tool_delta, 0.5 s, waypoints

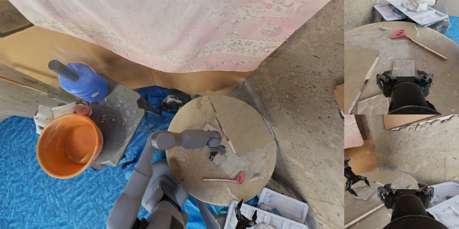R 484 982 -405, 58 27 77, 79 5 -61, 102. L 343 1121 -126, 35 83 -44, -78 0 -62, 101. Camera 1198, -1 98 17, 100 1 0

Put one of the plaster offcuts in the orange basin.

R500500500500500500500 L484501526497500505501
